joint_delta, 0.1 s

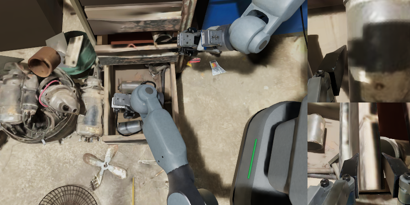R joints -115 -30 54 133 101 -14 53, 469 -268 426, 72 -8 -69, 31 -85 42, 27. L joints 14 -88 38 -54 -109 19 -62, 599 -61 166, 36 -4 -93, 24 -96 14, 59. Camera 393 156 1187, 9 -26 -96, -96 -30 -1

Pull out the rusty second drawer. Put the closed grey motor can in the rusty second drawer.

R499500501501505499497490 L492501515503487496505460
